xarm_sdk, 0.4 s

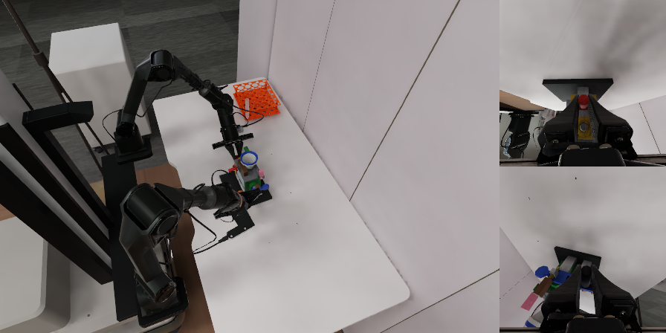R 300 -127 87, 32 32 -89, -94 -3 -34, 16. L 362 103 56, 1 -64 -77, 100 3 0, 14. Camera 134 -627 959, 22 58 -78, 93 -36 0
right.set_servo_cartesian([300.0, -127.0, 86.7, -158.9, 16.9, -81.8])
right.set_gripper_position(136)
left.set_servo_cartesian([361.7, 103.3, 55.7, -179.7, 40.0, 91.7])
left.set_gripper_position(120)

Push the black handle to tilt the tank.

right.set_servo_cartesian([307.4, -129.1, 91.2, -158.9, 16.9, -81.8])
right.set_gripper_position(0)
left.set_servo_cartesian([361.7, 103.3, 55.7, -179.9, 40.0, 91.5])
left.set_gripper_position(0)
